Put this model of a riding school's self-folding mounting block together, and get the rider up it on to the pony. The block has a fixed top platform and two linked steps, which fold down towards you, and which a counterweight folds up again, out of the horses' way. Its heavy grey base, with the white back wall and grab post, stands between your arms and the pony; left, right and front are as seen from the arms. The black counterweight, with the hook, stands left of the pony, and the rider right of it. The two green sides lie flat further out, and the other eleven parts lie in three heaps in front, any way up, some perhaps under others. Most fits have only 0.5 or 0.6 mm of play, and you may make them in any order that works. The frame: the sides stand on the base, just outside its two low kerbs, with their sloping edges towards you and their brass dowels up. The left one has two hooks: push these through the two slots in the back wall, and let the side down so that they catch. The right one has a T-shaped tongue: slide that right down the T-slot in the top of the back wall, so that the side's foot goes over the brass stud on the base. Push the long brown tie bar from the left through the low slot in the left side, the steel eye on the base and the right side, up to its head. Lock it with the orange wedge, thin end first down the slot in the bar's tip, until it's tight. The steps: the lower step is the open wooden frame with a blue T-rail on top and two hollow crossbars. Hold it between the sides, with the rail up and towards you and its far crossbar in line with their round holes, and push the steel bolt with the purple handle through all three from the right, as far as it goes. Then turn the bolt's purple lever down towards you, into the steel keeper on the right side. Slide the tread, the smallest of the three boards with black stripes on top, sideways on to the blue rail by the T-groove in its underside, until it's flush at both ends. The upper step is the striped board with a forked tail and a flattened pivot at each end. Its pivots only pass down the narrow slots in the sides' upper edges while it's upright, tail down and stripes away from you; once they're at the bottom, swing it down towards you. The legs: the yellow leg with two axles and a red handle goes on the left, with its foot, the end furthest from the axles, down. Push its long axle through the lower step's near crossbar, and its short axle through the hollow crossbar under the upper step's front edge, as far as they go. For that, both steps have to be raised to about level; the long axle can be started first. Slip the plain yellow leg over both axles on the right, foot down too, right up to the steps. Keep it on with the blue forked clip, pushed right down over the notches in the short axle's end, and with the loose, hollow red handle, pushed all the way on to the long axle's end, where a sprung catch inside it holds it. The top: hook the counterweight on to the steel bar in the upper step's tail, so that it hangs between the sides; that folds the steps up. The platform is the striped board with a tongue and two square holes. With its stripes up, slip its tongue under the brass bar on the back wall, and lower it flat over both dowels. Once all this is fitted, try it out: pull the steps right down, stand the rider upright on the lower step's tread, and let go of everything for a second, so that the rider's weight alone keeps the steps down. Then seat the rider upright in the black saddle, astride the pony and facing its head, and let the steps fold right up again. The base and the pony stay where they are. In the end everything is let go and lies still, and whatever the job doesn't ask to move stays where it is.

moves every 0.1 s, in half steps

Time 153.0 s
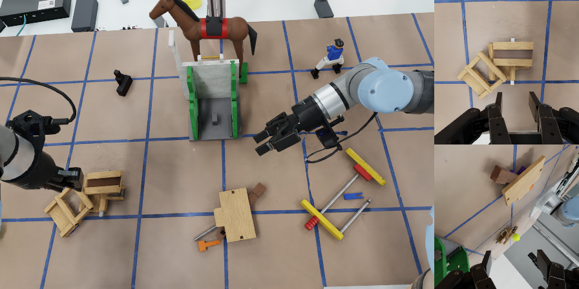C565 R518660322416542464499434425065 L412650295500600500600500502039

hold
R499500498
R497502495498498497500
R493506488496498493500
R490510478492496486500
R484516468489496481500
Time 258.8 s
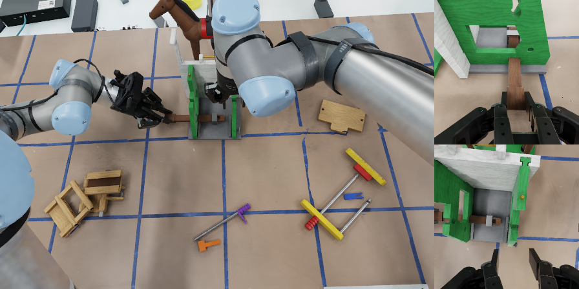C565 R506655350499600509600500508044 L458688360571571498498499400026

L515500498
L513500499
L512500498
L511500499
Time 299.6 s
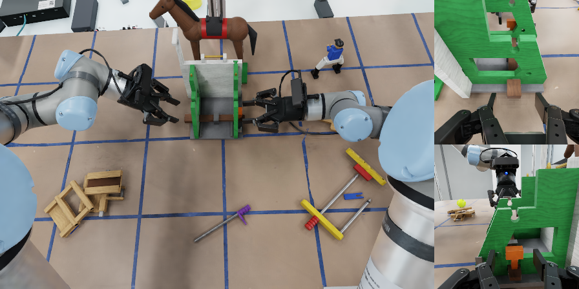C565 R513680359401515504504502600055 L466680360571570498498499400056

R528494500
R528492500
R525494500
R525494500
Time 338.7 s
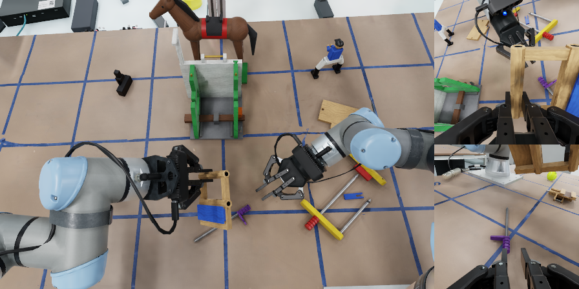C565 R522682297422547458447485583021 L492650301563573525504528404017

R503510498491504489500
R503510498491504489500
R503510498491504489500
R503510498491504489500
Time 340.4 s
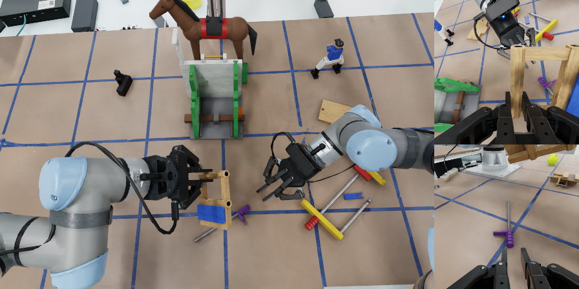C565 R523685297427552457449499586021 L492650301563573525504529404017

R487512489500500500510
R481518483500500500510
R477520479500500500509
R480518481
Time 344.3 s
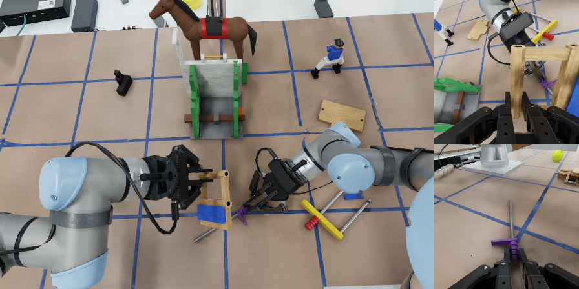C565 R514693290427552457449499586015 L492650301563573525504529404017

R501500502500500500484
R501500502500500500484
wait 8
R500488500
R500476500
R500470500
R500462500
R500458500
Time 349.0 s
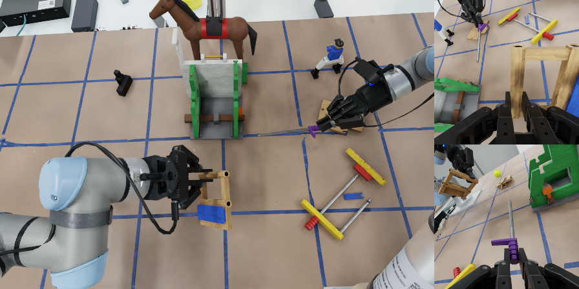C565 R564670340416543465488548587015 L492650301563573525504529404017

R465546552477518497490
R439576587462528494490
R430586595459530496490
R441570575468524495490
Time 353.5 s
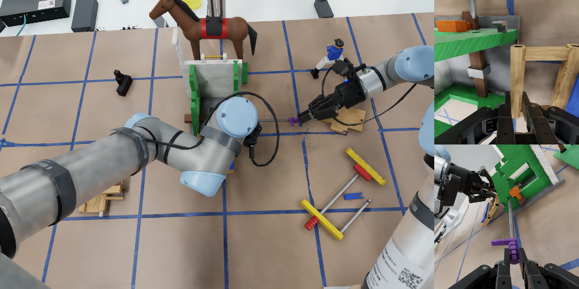C565 R555681352413539470502564577015 L488683342475591532497532405017

L499500507
L499500507
L499500507
L500500504
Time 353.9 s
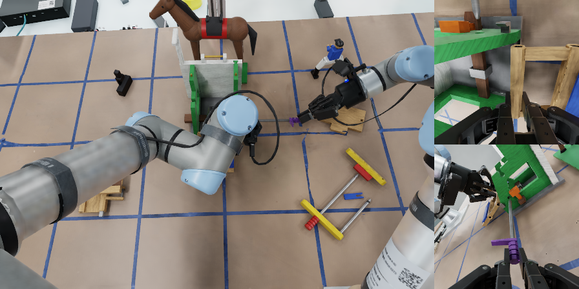C565 R555681352413539470502564577015 L488683343474591532498532405017

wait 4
L498500501
L499500503
hold
L499500503
hold
L499500503
hold
L501500502
L501500502
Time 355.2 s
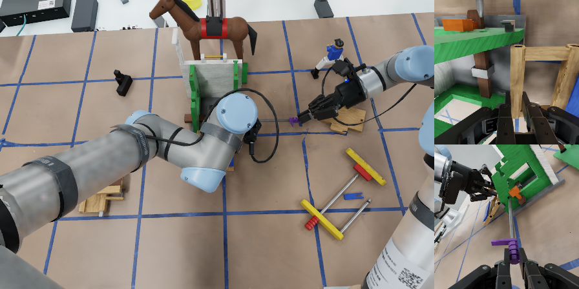C565 R555681352413539470502564577015 L488683344474591532498532405017

hold
L501500502
hold
L501500502
hold
L501500502
hold
L501500502
hold
L501500502
L501500502
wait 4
R496498500 L500500504
R494498501498498501490 L500500509
R489498501 L501500513
R485498502496498500490 L501500518
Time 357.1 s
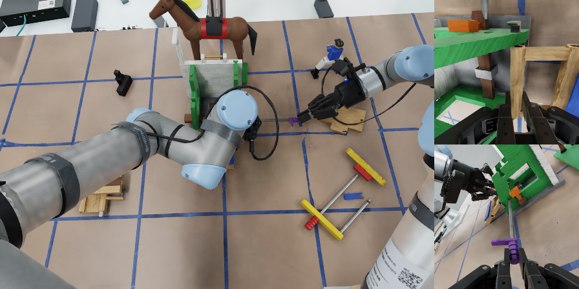C565 R554681353413539469502564576015 L488683346475591532498532405017

R487500501 L500500521
R487500501 L500500521
R491500500 L500500516
R491500500 L500500516
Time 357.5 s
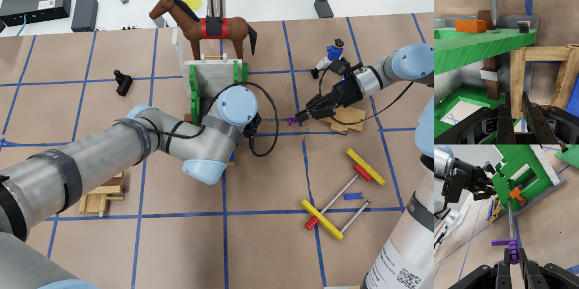C565 R553681353413538469501565576015 L488683348475591532498532405017

R493500499 L501500513
R493500499 L500500512
R496500500 L500500512
L500500512
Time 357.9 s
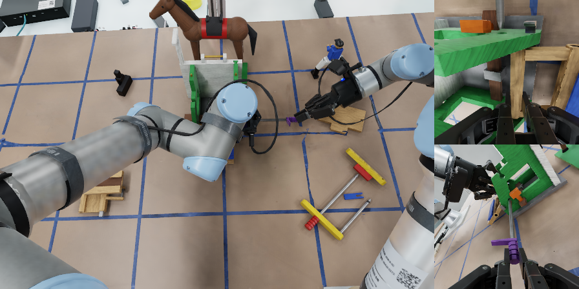C565 R552681353413538468501566575015 L488683349475591532498532405017

L500500512
L500500509
L500500509
L500500509
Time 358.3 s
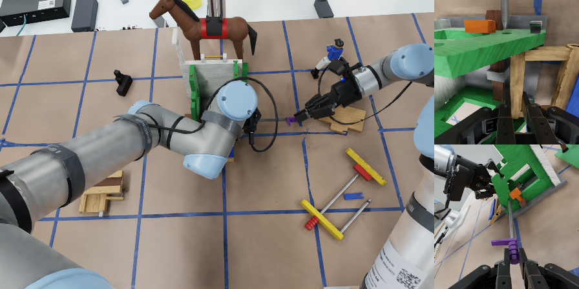C565 R552681353413538468501566575015 L488683351475591532498532405017

L500500509
L500500509
L500500509
L499500507
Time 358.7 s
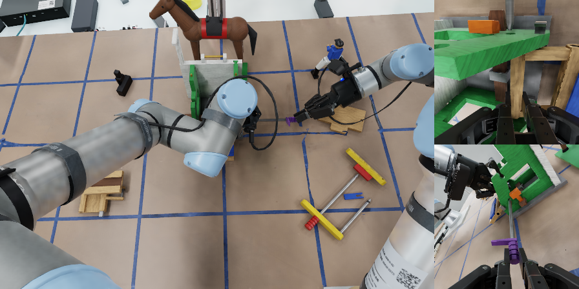C565 R552681353413538468501566575015 L488683352475591532498532405017

L499500507
L499500507
L499500507
L499500507
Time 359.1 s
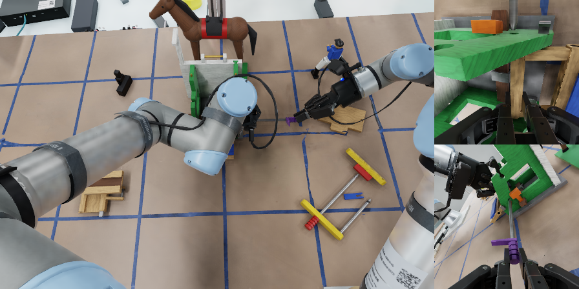C565 R552681353413538468501566575015 L488683353475591532498532405017

L499500507
L499500507
L501500506
L500500504
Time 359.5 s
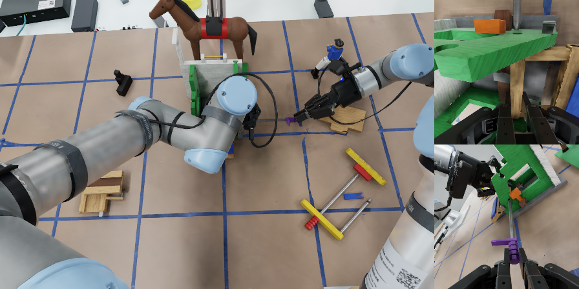C565 R552681353413538468501566575015 L488683353475591532498532405017

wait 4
R497500499
hold
R495500498
R495500498
R493500499
R493500499
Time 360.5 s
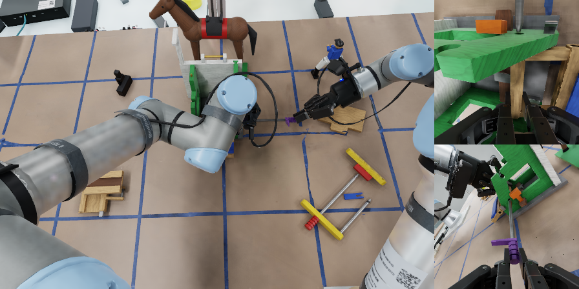C565 R552681353413538468501566575015 L488683354475591532498532405017

R493500499
R493498499
R493498499
R493498499
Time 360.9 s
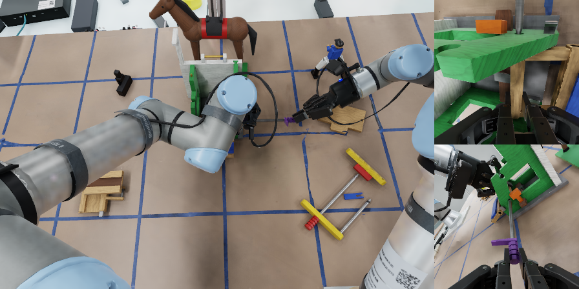C565 R551681353413538468501566575015 L488683354475591532498532405017

R494498501
R494498501
R494498501
R493498499
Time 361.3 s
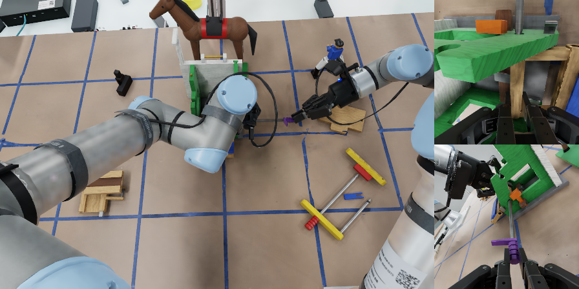C565 R550681353413538468501566575015 L488683354475591532498532405017

R493498499
R493498499
R495498498
R496498500
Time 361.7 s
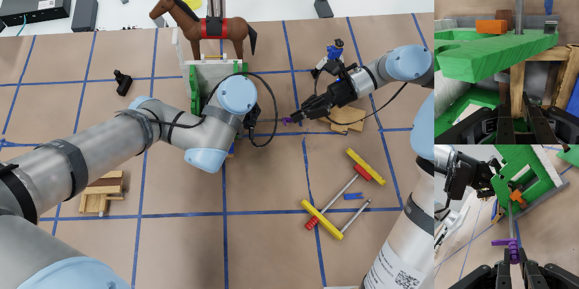C565 R549681353413538468501566575015 L488683354475591532498532405017

R496498500
R496500500
R496500500
R496500500
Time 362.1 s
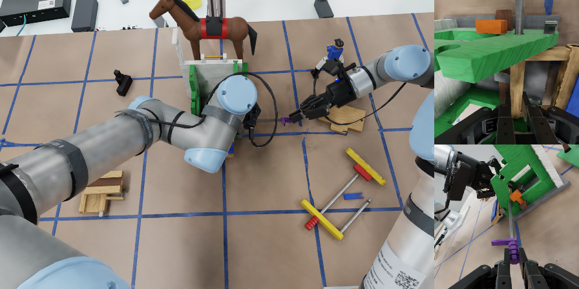C565 R549681353413538468501566575015 L488683354475591532498532405017

R496500500
R496500500
hold
R496498500
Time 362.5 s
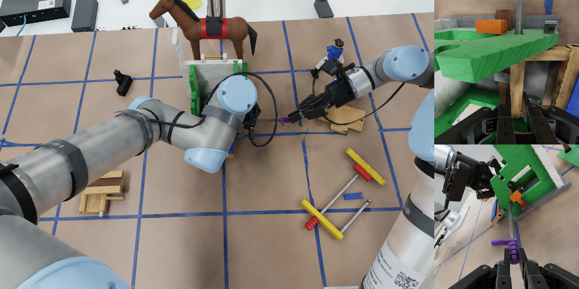C565 R548681353413538468501566575015 L488683354475591532498532405017

hold
R497498499
R497500499
R497500499
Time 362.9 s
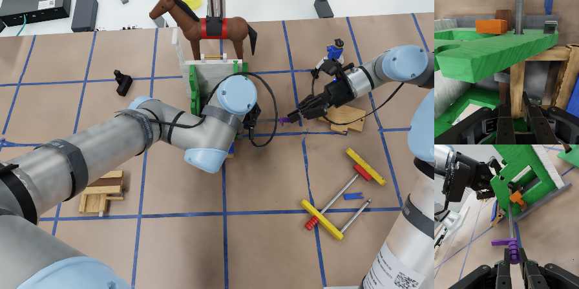C565 R547681353413538468501566575015 L488683354475591532498532405017

R496500500
hold
R496500500
hold
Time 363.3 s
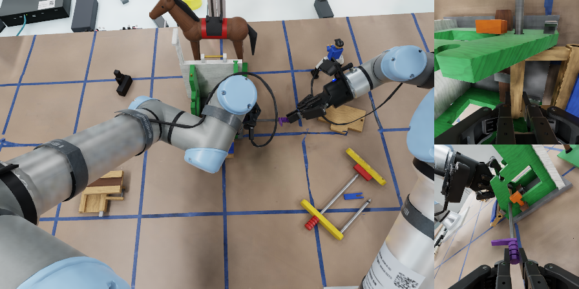C565 R547681353413538468501566575015 L488683354475591532498532405017

R496500500
hold
R496498500
hold
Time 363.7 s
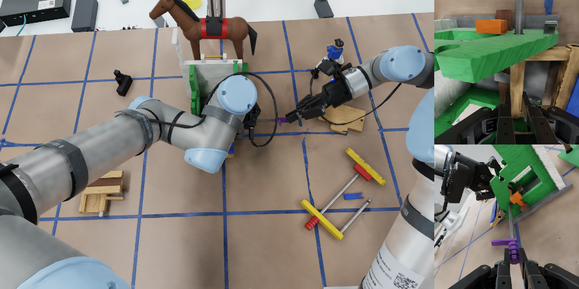C565 R546681353413538468501566575015 L488683354475591532498532405017

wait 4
R496500500
R490500499
R486500499
R481500499
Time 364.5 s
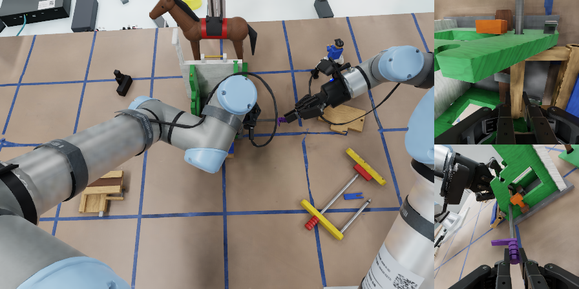C565 R545681353413538468501566575015 L488683354475591532498532405017

R479502500
R479502500
R478502501
R479502500
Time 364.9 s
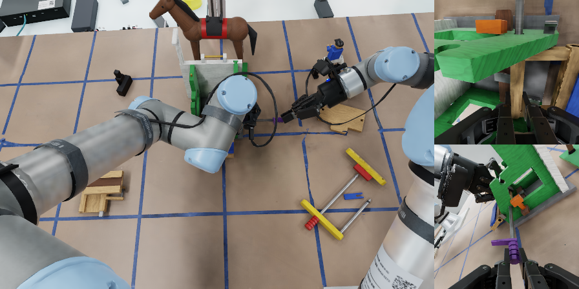C565 R542681353413538468501566575015 L488683354475591532498532405017

R484500500
R484500500
R487500501
R487500501
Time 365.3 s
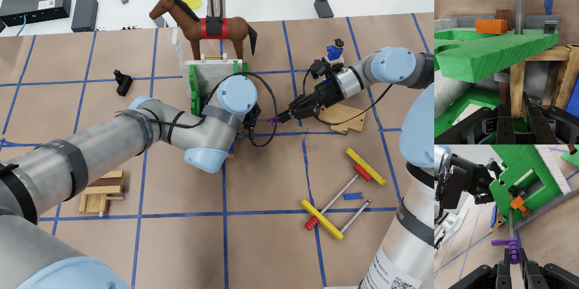C565 R540681353413538468501566575015 L488683354475591532498532405017

R487502501
R487502501
R488502500
R488502500
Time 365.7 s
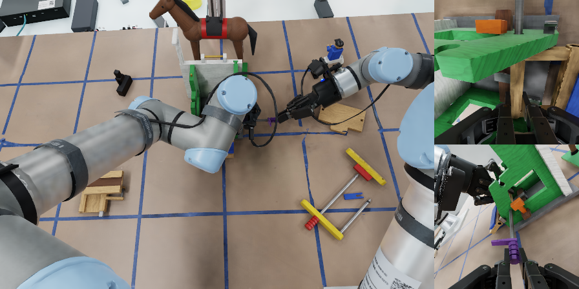C565 R539681353413538468501566575015 L488683354475591532498532405017

R491500500
R491500500
R491500500
R491500500
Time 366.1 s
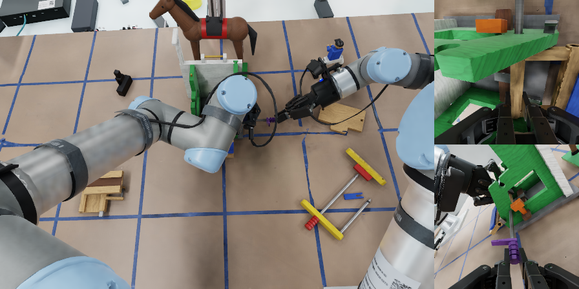C565 R538681353413538468501566575015 L488683354474591531498532405017

R490500499
R491500500
R490500499
R488500500
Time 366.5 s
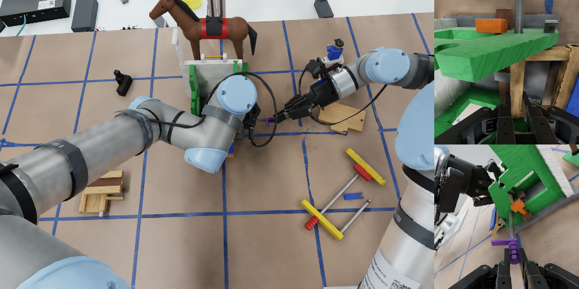C565 R537681353413538468501566575015 L488683354474591531498532405017

R488500500
R488500500
R488500500
R491500500
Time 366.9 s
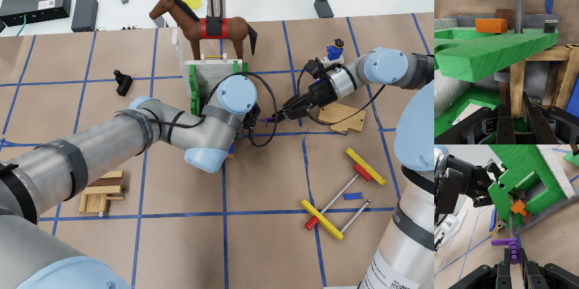C565 R536681353413538468501566575015 L488683354474591531498532405017

R493500499
R496500500
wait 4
R494500501
R488500500
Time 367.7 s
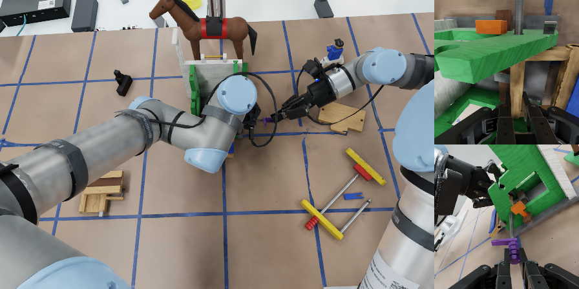C565 R535681353413538468501566575015 L488683354475591532498532405017

R482500501
R478502501
R477502499
R477502499
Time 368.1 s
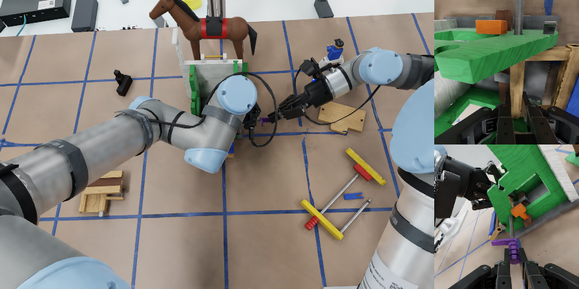C565 R533681353413538468501566575015 L488683354475591532498532405017

R477502499
R477500499
R477500499
R475500500
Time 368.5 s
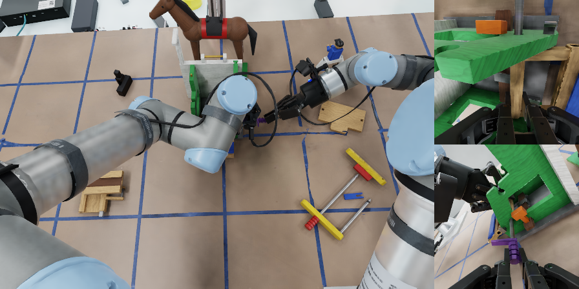C565 R530681353413538468501566575015 L488683354475591532498532405017

R475500500
R476500502
R475500500
R478500501
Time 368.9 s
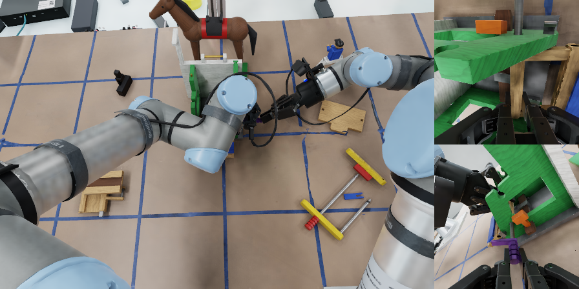C565 R527681353413538468501566575015 L488683354475591532498532405017

R482502501
R482502501
R484502500
R484502500
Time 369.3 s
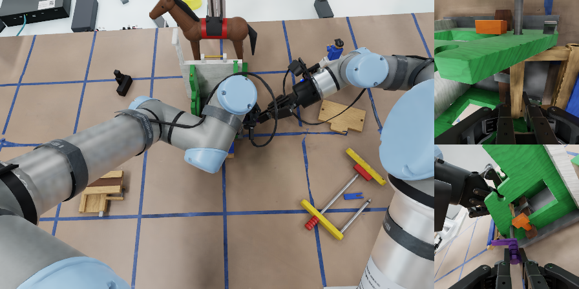C565 R525681353413538468501566575015 L488683354474591531498532405017

R486502499
R487502501
R488502500
R491502500
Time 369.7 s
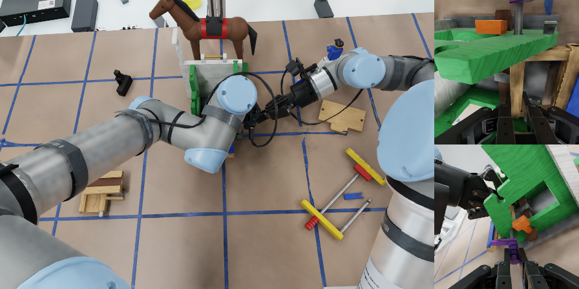C565 R523681353413538468501566575015 L488683354475591532498532405017

R493502499
R493502499
R493502499
R494502501
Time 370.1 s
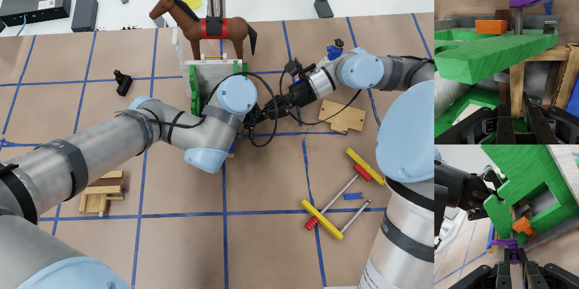C565 R522681353413538468501566575015 L488683354475591532498532405017

R494502501
R496502500
R494502501
R494502501
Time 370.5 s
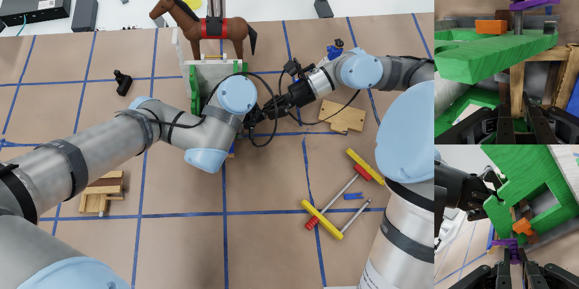C565 R521681353413538468501566575015 L488683354475591532498532405017

R494502501
R494502501
R494502501
R496502500
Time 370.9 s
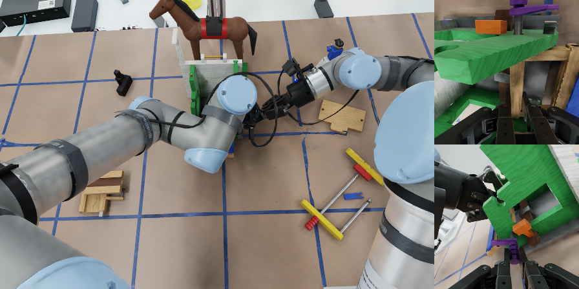C565 R521681353413538468501566575015 L488683354475591532498532405017

R496502500
R496502500
R496502500
R496502500
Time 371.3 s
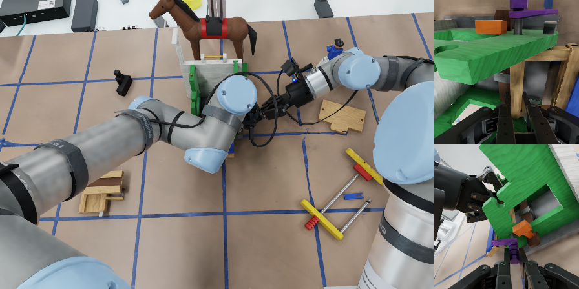C565 R520681353413538468501566575015 L488683354475591532498532405017

R496502500
R496502500
R496502500
R494502501
R493502499
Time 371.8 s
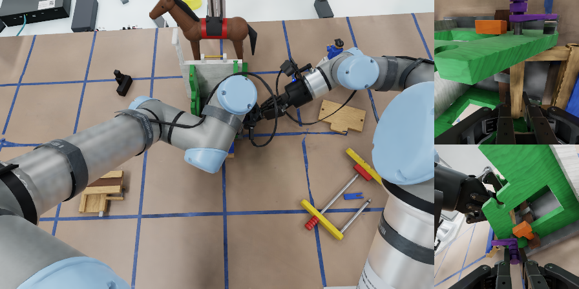C565 R519681353413538468501566575015 L488683354475591532498532405017

R493502499
R496502500
hold
hold
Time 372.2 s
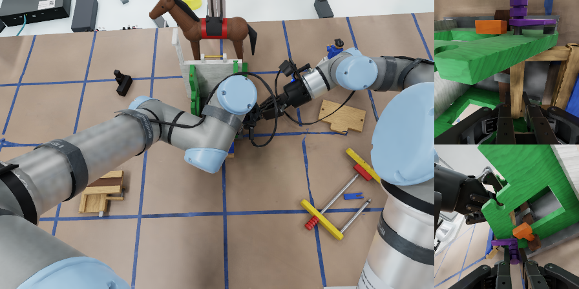C565 R518681353413538468501566575015 L488683354475591532498532405017

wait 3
R500502500
R497502499
R496502500
R493502499
R493502499
R493502499
R493500499
R493502499
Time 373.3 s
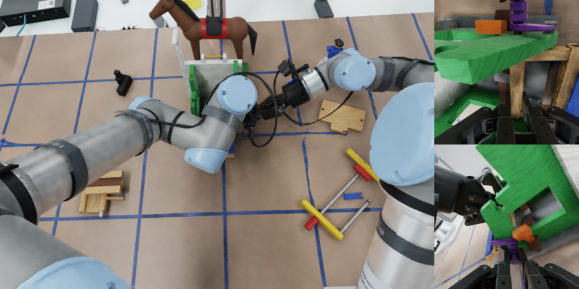C565 R517681353413538468501566575015 L488683354475591532498532405017

R493502499
R493502499
R496500500 L500500500502500499490
L500500500506500499490
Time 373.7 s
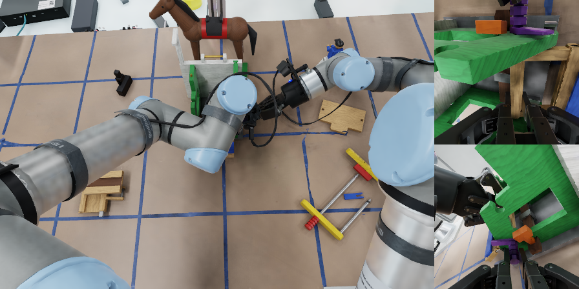C565 R517681353413538468501566575015 L488683354475591532498532405017

R497500499507500501490 L500500500509500500490
R497500499516500500490 L500500500511500499490
R499500498531500498490 L500500500512500500490
R499498498546500499490 L500500500512500500490
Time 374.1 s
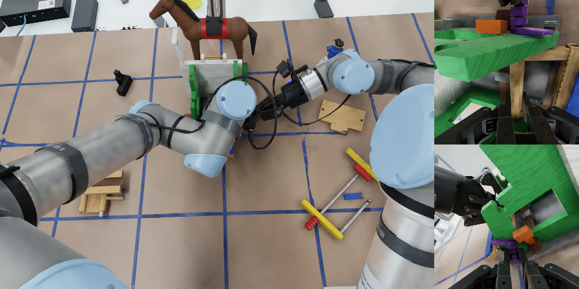C565 R517681353413540471502561579015 L488683354475590535498536407017

R499498498555500499490 L500498500512500500490
R499498498561500498490 L500498500512500500490
R499498498564500499490 L500498500509500500490
R501498497565500498490 L500500500506500499490
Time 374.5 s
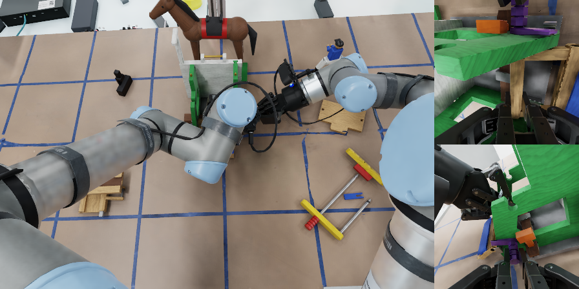C565 R516681353413546481502541591015 L488683354475589539498540408017

R501498497559498499490
R501498497552498498490
R501498497540498498490
R501498497531500498490
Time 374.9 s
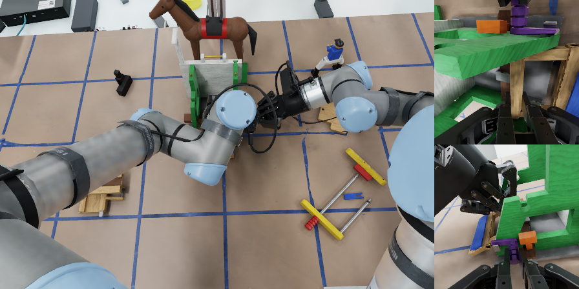C565 R516681353414550491502520598015 L488683354475588540498541409017

R501498497525500500490
R501498497521500500490
R501498497518500499490
R502498499516500500490
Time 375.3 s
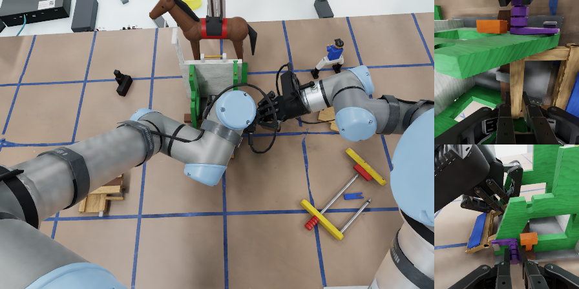C565 R516681353414550496502511599015 L488683354475588540498541409017

R502498499516500500490
R502498499516500500490
R502498499513500499490
R500498500509500500490
